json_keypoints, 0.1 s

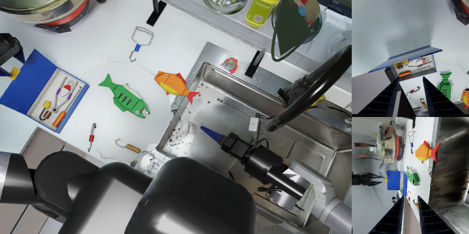R 281 12 303, 20 94 -28, 9 -30 -95, 28. L 172 554 399, 1 2 -100, 95 -31 0, 47. Camera 116 23 1203, 17 9 -98, 47 -88 0
{"right": {"points": [257.1, -100.6, 336.0, 278.5, 19.4, 325.2, 282.8, 5.1, 279.9]}, "left": {"points": [170.8, 551.5, 518.5, 203.8, 543.3, 398.6, 139.8, 564.3, 398.5]}}

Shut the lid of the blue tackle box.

{"right": {"points": [257.1, -100.4, 336.4, 278.6, 19.6, 325.7, 282.9, 5.1, 279.9]}, "left": {"points": [160.8, 571.5, 517.8, 194.9, 572.2, 397.9, 127.0, 578.1, 397.9]}}
